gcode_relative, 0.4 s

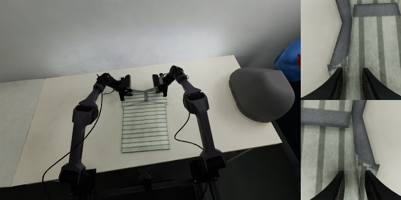R 516 -120 22, 8 48 -87, 99 4 12, 25. L 511 59 21, 6 -60 -80, -100 3 -9, 25. Camera -121 -36 968, 51 -3 -86, -8 -100 -2

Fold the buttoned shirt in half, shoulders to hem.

T1 G91 G1 X0.1 Y0.1 Z0.6 A0.0 B0.0 C0.0 S24.3
T2 G91 G1 X0.3 Y-0.2 Z0.7 A0.0 B0.0 C0.0 S24.0
